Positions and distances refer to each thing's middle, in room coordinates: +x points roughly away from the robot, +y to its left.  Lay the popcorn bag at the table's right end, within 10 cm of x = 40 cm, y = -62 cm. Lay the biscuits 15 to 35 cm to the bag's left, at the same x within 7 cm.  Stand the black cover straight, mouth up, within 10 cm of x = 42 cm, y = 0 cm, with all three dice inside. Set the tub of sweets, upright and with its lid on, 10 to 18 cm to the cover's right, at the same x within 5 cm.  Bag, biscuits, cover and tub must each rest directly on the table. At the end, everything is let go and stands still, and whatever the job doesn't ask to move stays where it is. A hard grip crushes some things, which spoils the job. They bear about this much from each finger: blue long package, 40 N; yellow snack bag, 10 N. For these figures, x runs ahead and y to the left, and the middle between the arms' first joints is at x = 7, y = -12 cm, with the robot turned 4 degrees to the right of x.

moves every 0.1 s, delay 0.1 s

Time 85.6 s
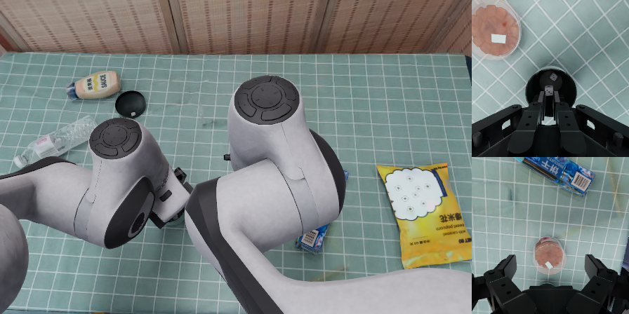C568 R507665298500600500505500400085e552548203 L458690299500600500429500430010e431547221

L499497499
hold
hold
L499502500
L499502501
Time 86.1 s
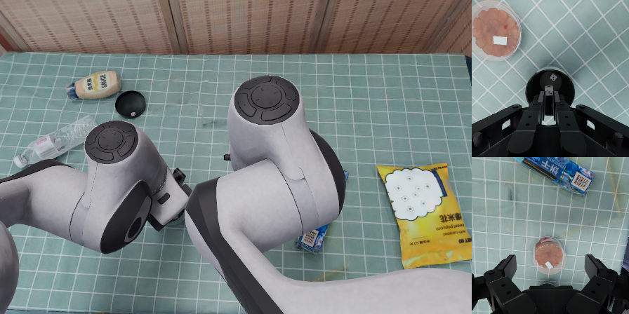C568 R507665298500600500505500400085e552548203 L458689298500600501429501430010e430547219

L499502501
L499502501
L499502501
L499502501
L499502501
L499502501
L499502501
L500502502
L500501502
L500501502
L501509501
L501517501
L502524500
L504529501
L504530501
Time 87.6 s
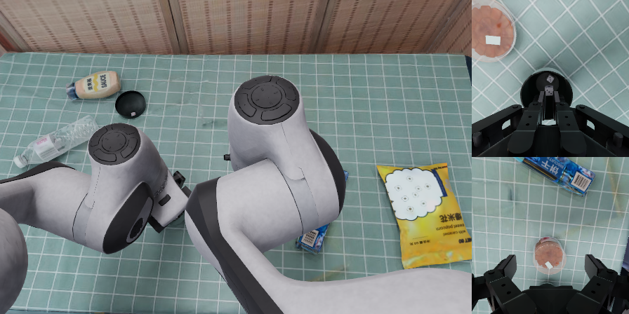C568 R507665298500600500505500400085e552548203 L457694297499600499429499430010e432547223

L505530500
L505521501
L505512502
L506504503
L506499504502499498490
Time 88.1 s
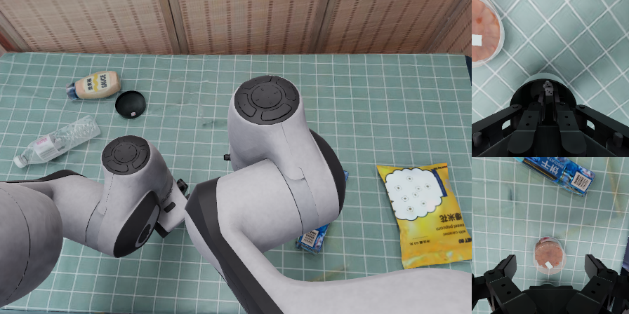C568 R507665298500600500505500400085e552548203 L457702296498600498428497430010e436548232

L507498505502499498490
L506498503
L504499501501500499514
L502500500501500499506
L500500500500500499506
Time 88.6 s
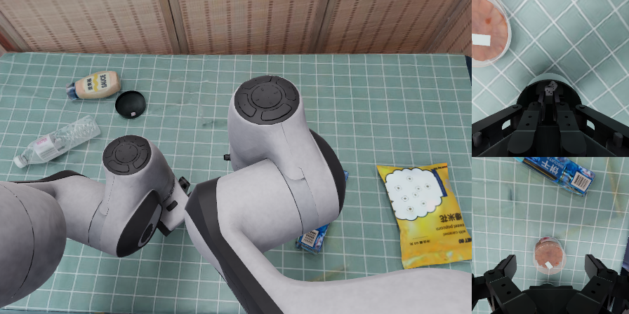C568 R507665298500600500505500400085e552548203 L459701298500600500429500430018e436548232

hold
L498501499
L498501499
L498501499
L498501499
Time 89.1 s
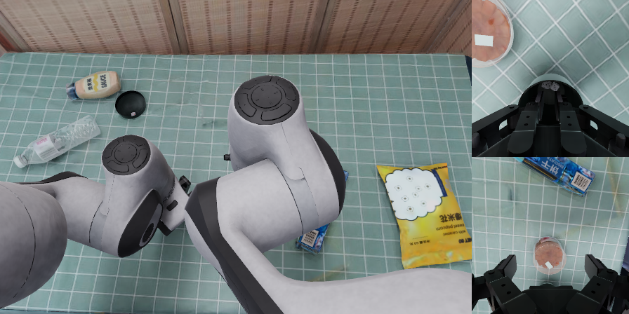C568 R507665298500600500505500400085e552548203 L459701298500600500429500429016e436548232

L498501499
L498501499
L499501499
L499487498
L500473498
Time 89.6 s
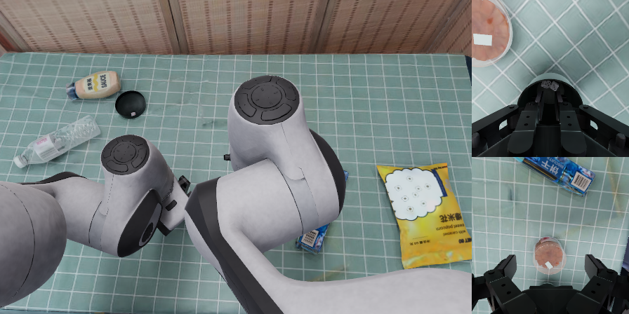C568 R507665298500600500505500400085e552548203 L458701298500600500429500430016e436548231

L498457502
L496442507501501500500
L490448521502504500500
L481461532502506501500
L474477539502507501500
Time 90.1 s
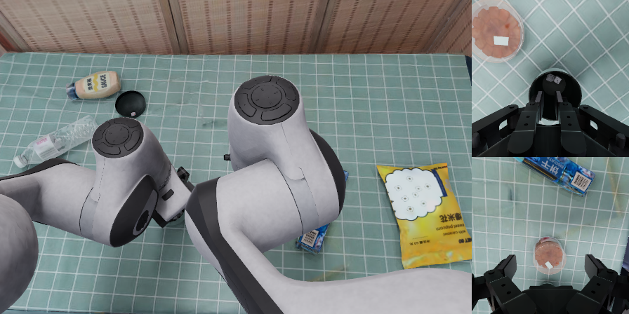C568 R507665298500600500505500400085e552548203 L459691301502600500428501431016e432547224

L470491543500507503500
L471498546499507503500
L472503548498508504500
L480505536498506504500
L482506537497505503500
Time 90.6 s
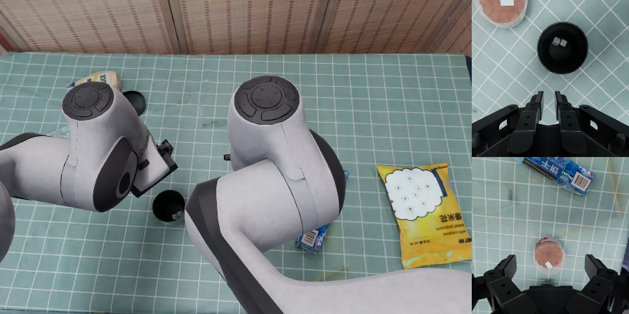C568 R507665298500600500505500400085e552548203 L450687315502600502422503438016e431548228

L482505538497506502500
L479503544498506502500
L483501535498504501500
L482501537498504501505
L482501538498505501505
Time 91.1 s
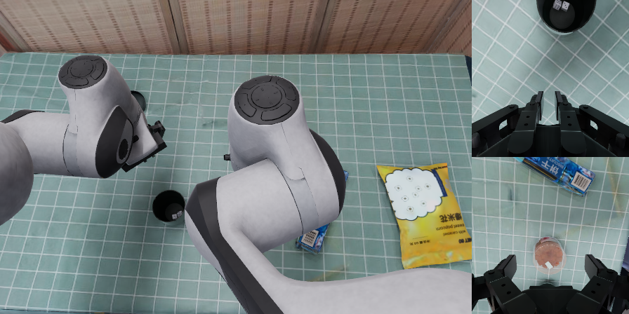C568 R507665298500600500505500400085e552548203 L443689329501600502417502444016e435551240

L480501544498506501505
L484500535498505501500
L483501537498505501500
L483501539498505500500
L481501544498506500500
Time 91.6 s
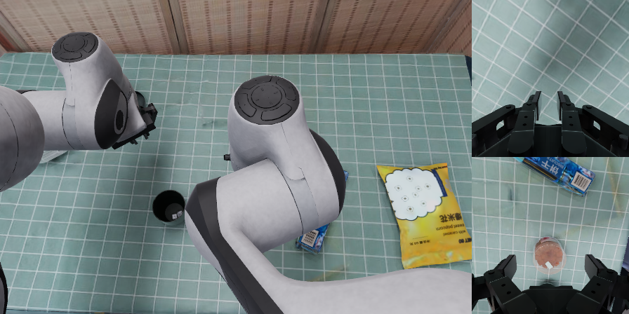C568 R507665298500600500505500400085e552548203 L437690340500600502413501450021e436554248

L485500535498504500500
L484501537498504500500
L484501539498505500500
L482500545498506500500
L486499536498504500500
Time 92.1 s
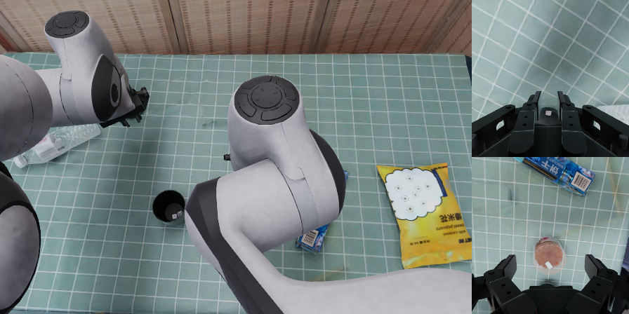C568 R507665298500600500505500400085e552548203 L430691354500600502410501457021e437559258

L486502538498504500500
L487504538498505499500
L487504538498505499500
L488504535498504499500
L492508526498503499500
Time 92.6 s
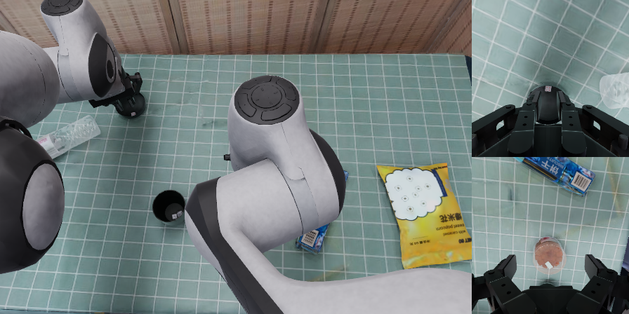C568 R507665298500600500505500400085e552548203 L425694365499600502407500463021e437565267

L496511518
L500511512
L501509509
L500506509
L500504510
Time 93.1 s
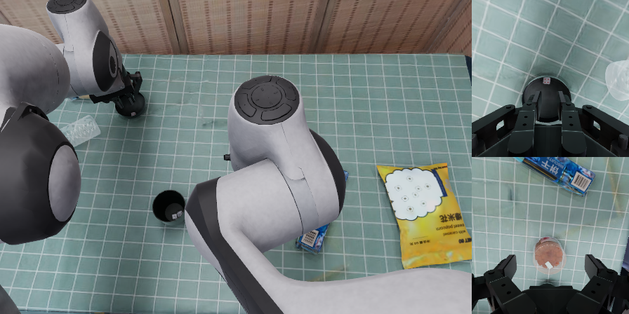C568 R507665298500600500505500400085e552548203 L423700369499600500406499465021e437570273

L499503510
L499503511
L499503511
L500500511
L500498510
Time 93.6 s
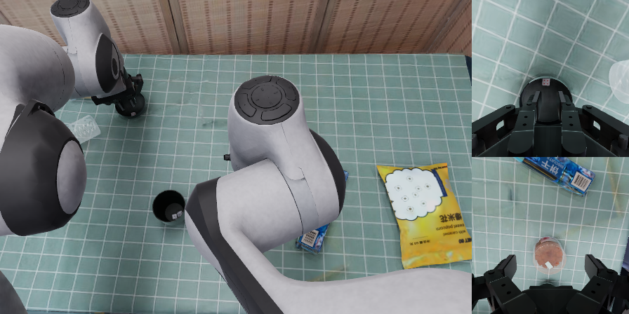C568 R507665298500600500505500400085e552548203 L422703369499600499406498465021e437572275

L501495509
L501494509
L501493509
L500494509
L500494507
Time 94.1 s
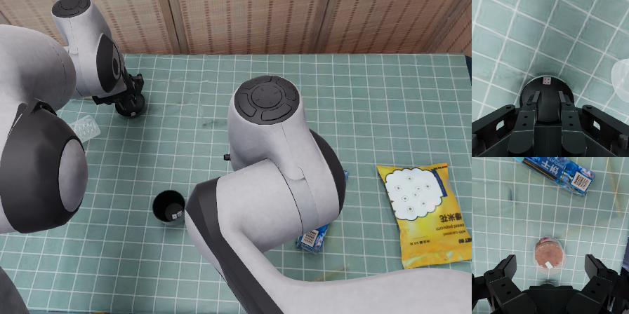C568 R507665298500600500505500400085e552548203 L423703371499600500406499465021e436573275

L499496504
hold
hold
L501500498
L501500498
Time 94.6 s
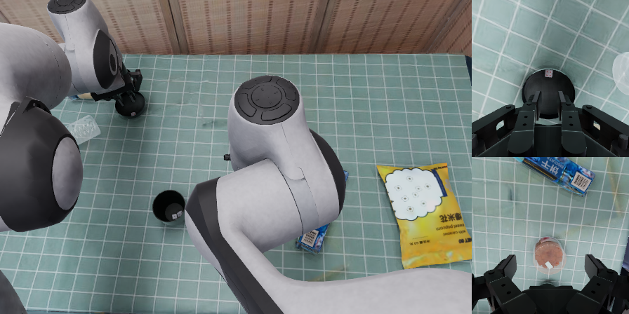C568 R507665298500600500505500400085e552548203 L422702372500600501407500464021e435573275

L501500498
L500500498
hold
hold
hold
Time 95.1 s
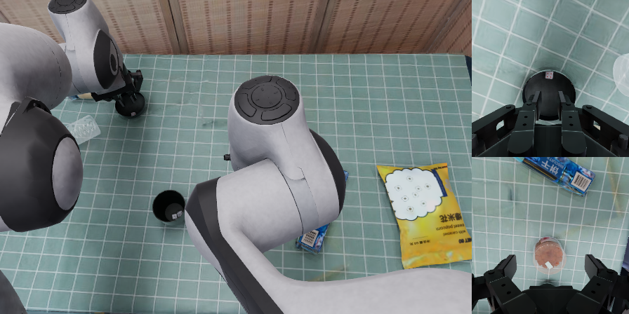C568 R507665298500600500505500400085e552548203 L423702372500600500407500464021e435573276

hold
L500504500
L500509500
L500509500
L500512501
L500512502
L500511504
L501511504
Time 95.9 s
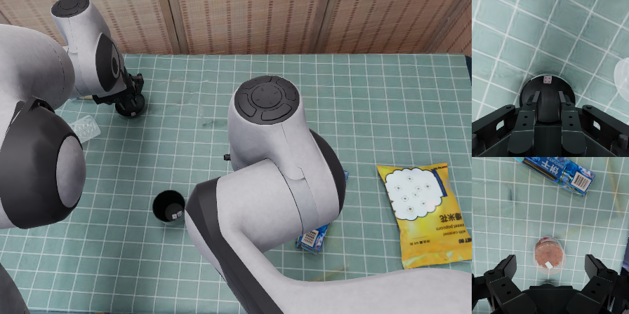C568 R507665298500600500505500400085e552548203 L422705371500600498407499465021e436574276

L501510505
L502508503
L502506501
L502504501
L502502501
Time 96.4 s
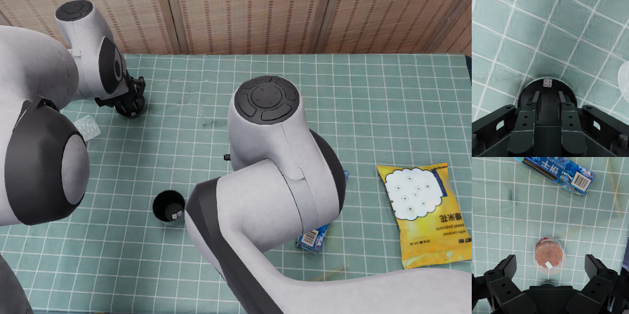C568 R507665298500600500505500400085e552548203 L423707370500600498406499465021e436575277

L501502501
L501502501
L501502501
L501502501
L501502500
L501502498
L501502497
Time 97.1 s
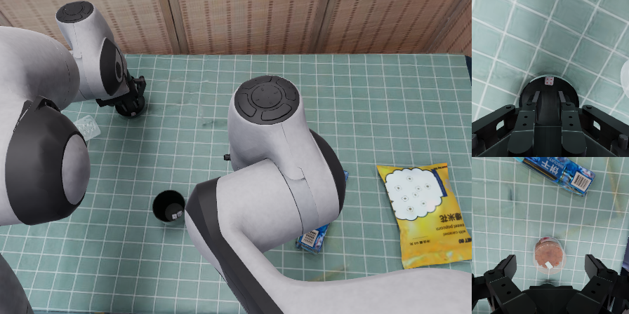C568 R507665298500600500505500400085e552548203 L423708371500600500406500465021e436575278

L500500498
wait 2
L500498500
L501497498
L502497496
L503497494
L503498492
L504498491
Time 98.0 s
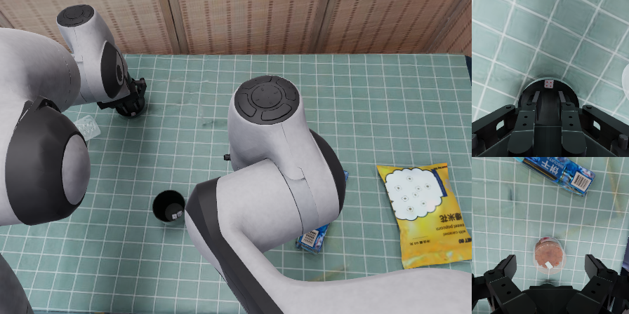C568 R507665298500600500505500400085e552548203 L423709370500600500407500464021e436575278

L504497490
L504496492
L503494493
L502493495
L502493495
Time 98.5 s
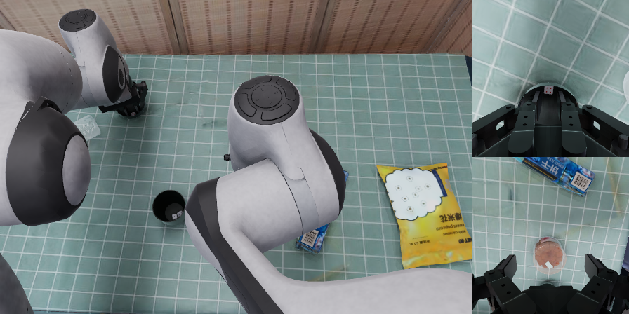C568 R507665298500600500505500400085e552548203 L424710369500600500407500465021e436575277

L502493495
L502493495
L502494496
L501495497
L501497498
hold
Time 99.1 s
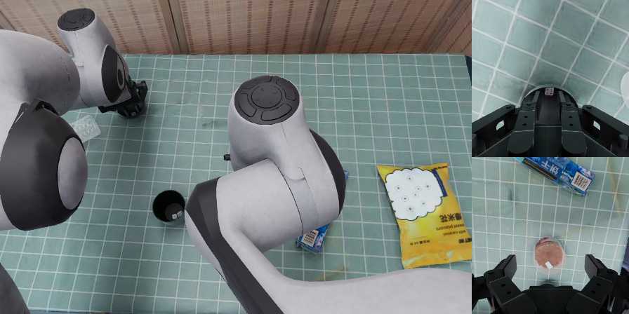C568 R507665298500600500505500400085e552548203 L424708368500600500406500465021e436574276

hold
L499502501
L499502501
L499502501
L499502501
L499502501
L499502501
L499502501
L499503501
L499505501
L499505501
L499505501
L499505501
L500504502
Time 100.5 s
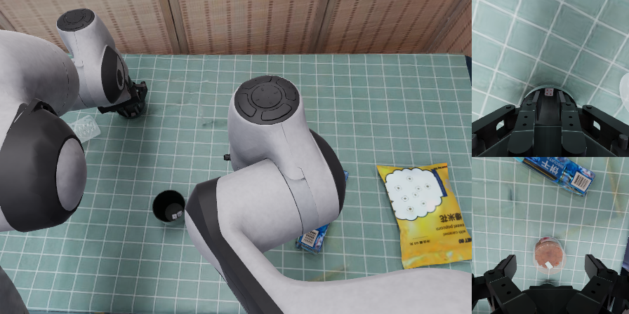C568 R507665298500600500505500400085e552548203 L424708367500600500406500465021e436573276

L500503502500501500479
L500502503500501500479
L500501503501501500481
L500501503501501500491
L500501503501501500490
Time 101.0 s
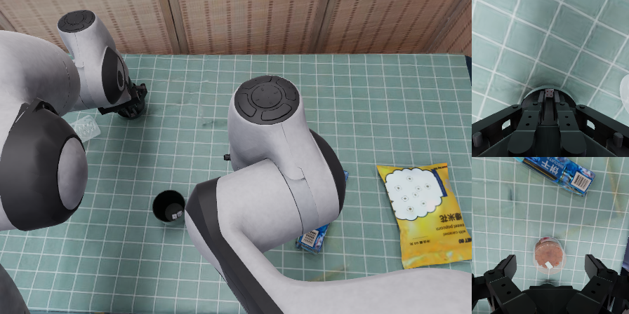C568 R507665298500600500505500400085e552548203 L424709367500600500406500465010e436574276

L500501503500501500490
L500501502
L500501502
hold
hold
L500491501
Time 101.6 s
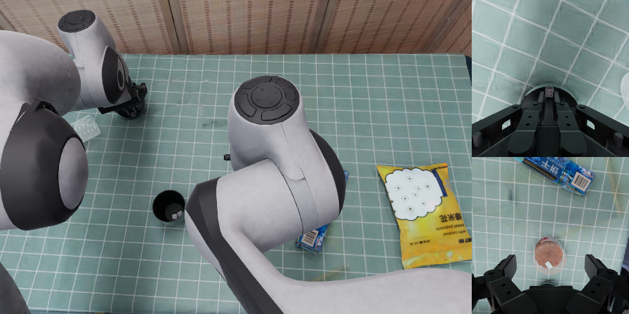C568 R507665298500600500505500400085e552548203 L424709368500600500406500465010e436574276

L500481501
L504460493
L507440484
L513427467
L510438466
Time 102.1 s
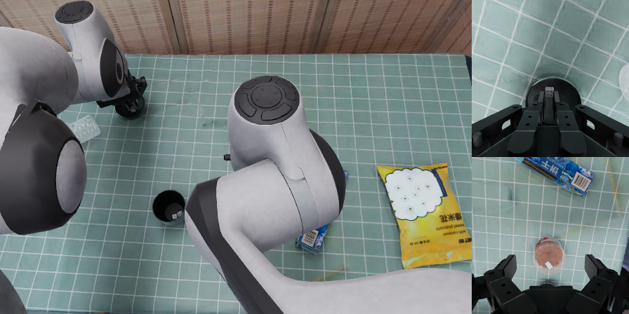C568 R507665298500600500505500400085e552548203 L425702370500600501406501466010e437571274

L513440451
L513458441498498501490
L516471434498497501490
L518480431498497501490
L513486442498498502490
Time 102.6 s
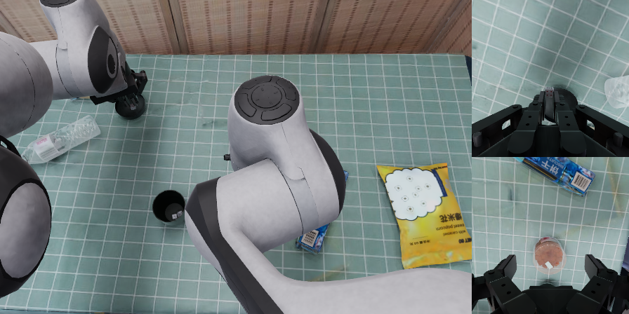C568 R507665298500600500505500400085e552548203 L432687359502600501406502467010e437560260

L512489445
L512490446
L515491443501498502490
L512490450
L513489448
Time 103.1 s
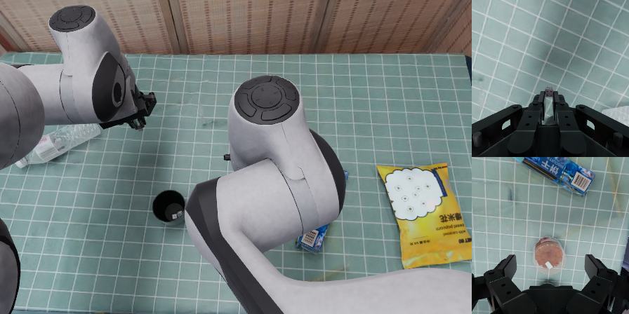C568 R507665298500600500505500400085e552548203 L438686344501600498406501466010e436555250

L514489446
L517490442
L514490449
L515490448
L515490447
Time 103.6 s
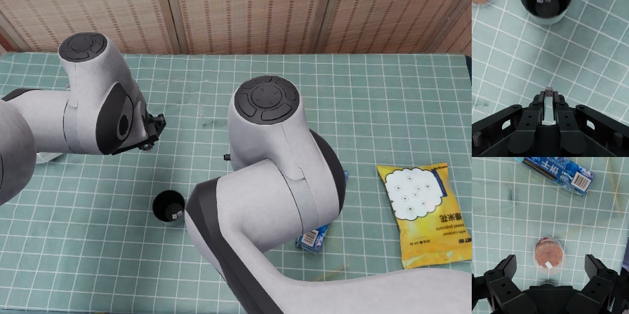C568 R507665298500600500505500400085e552548203 L445686330501600498406500466010e435550239

L517491443
L514491451
L514491449503499501490
L513492449503499501490
L513493448503499501490
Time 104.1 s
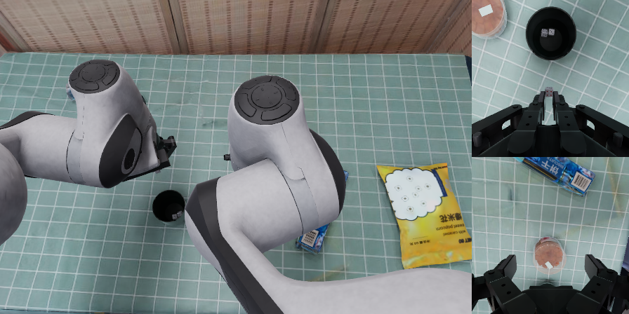C568 R507665298500600500505500400085e552548203 L451685318501600498406500466009e433548231

L512493451502499501490
L509498458503499501490
L505501465503498502490
L503505471503498502491
L501505475502499502491
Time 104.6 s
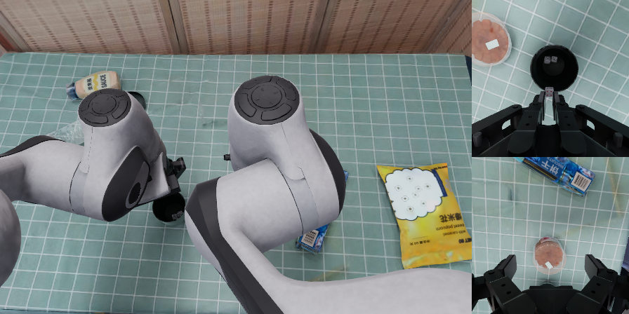C568 R507665298500600500505500400085e552548203 L456686306502600498406501466009e431547223

L500504478
L500503480
L500503481502499501491
L501504481502498501491
L501504481502498501491
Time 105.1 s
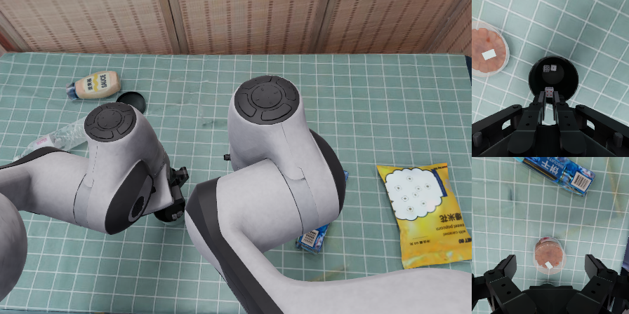C568 R507665298500600500505500400085e552548203 L457689303501600498406501466009e432547223

L501502482
L500501484
L499499486
L499499488
L499498488
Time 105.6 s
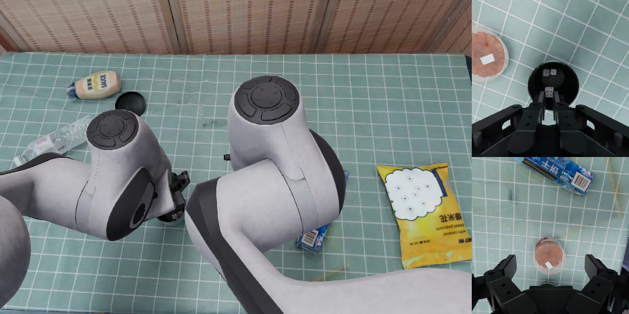C568 R507665298500600500505500400085e552548203 L458690301501600499406501466009e432547222

L499498488
L498498489
L498496491
L498495495
L499496498
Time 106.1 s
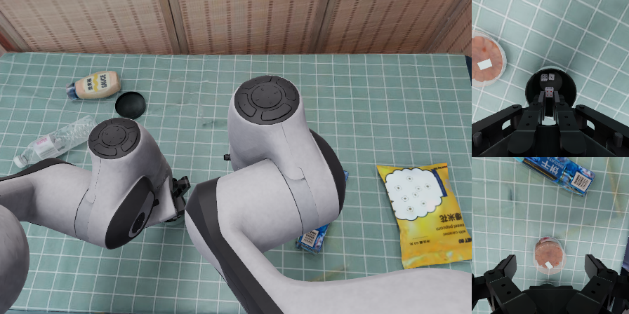C568 R507665298500600500505500400085e552548203 L458690298501600499406500465009e431547221

L499497500
hold
L499501501
L499502501
L499502501
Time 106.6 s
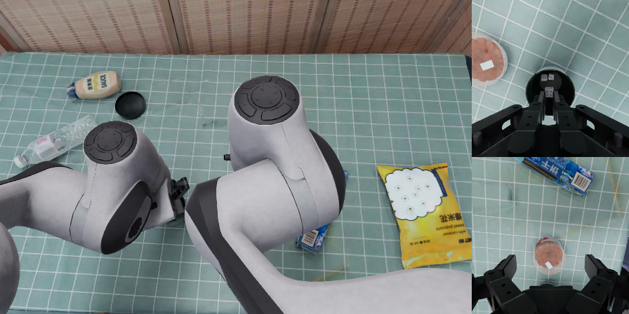C568 R507665298500600500505500400085e552548203 L458689298501600501406501465009e431547219

L499502501
L499502501
L499502501
L499502501
L499502501
L498510502
L498518503
L498526504
L499531506
L499533507
L499533507
L500524507
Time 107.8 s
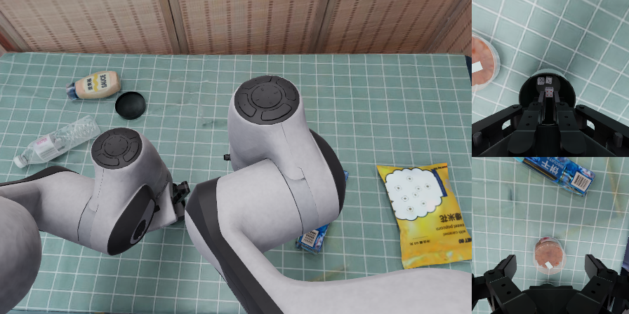C568 R507665298500600500505500400085e552548203 L457696297500600500407500464009e433547225

L501515508
L502508509
L502503510
L502501510
L502502509
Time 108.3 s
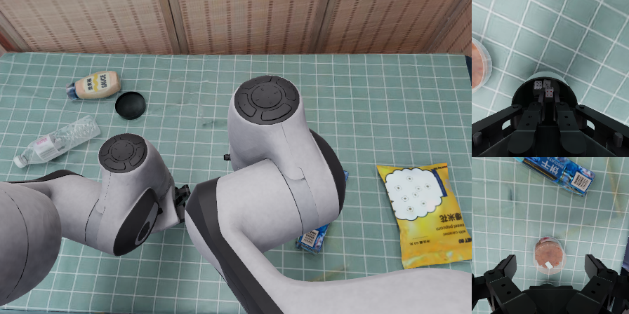C568 R507665298500600500505500400085e552548203 L456701297499600499407499464009e436548232

L502502507501501499514
L501503504500501500506
L501503502500501500506
L501502501
hold
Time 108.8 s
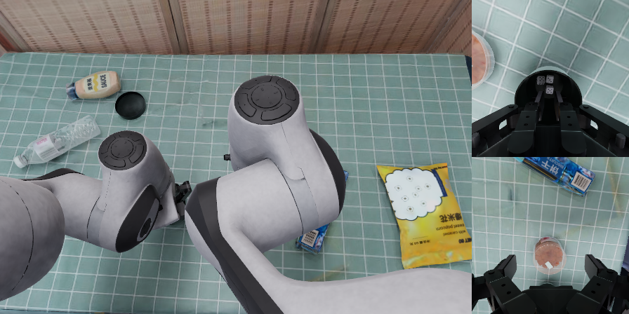C568 R507665298500600500505500400085e552548203 L457701300500600500406500465015e436549233

hold
L501499499
L501499499
hold
hold
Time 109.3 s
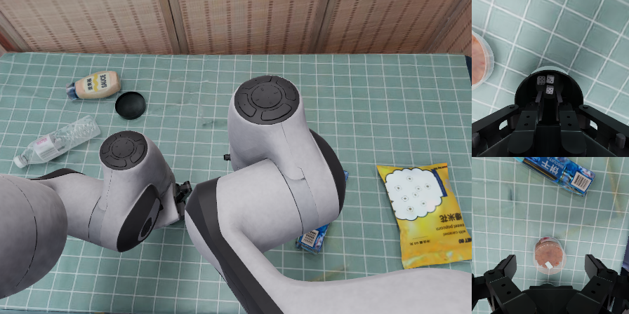C568 R507665298500600500505500400085e552548203 L457701300500600500406500465015e436549233

hold
L500484499
L500469499
L500450499
L499434499
L496420501
L492413503
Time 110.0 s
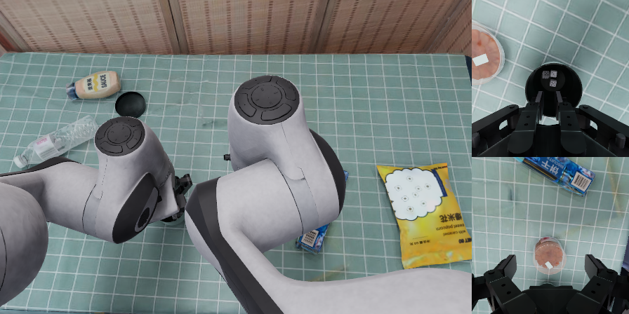C568 R507665298500600500505500400085e552548203 L458692301501600499406500465015e433548225

L488411505502499501540
L484412507502499502540
L484438503501500503540
L484463500501500503540
L485486496500500504540
